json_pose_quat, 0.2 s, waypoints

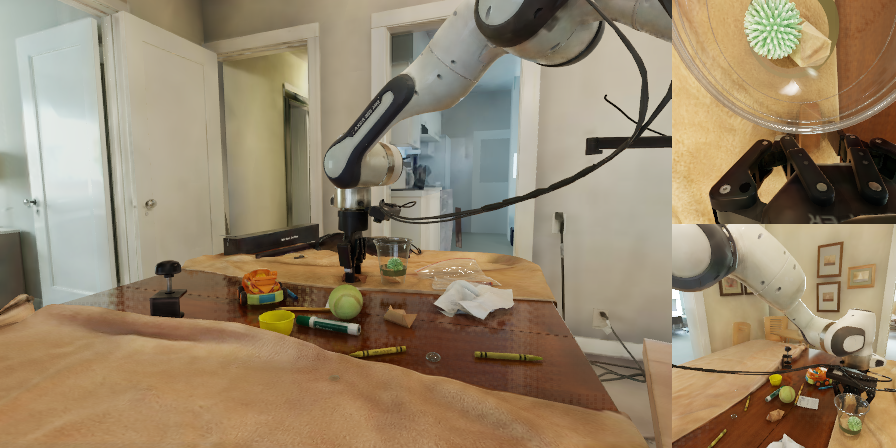R 695 -223 23, 0 1 -100, -21 98 1, 42. Camera 187 530 250, 59 -80 -11, -80 -59 -2
{"arm": {"position": [0.695, -0.223, 0.023], "rotation": [0.001, 0.105, -0.994, -0.003], "gripper": 0.042}}

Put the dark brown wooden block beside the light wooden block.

{"arm": {"gripper": 0.002}}
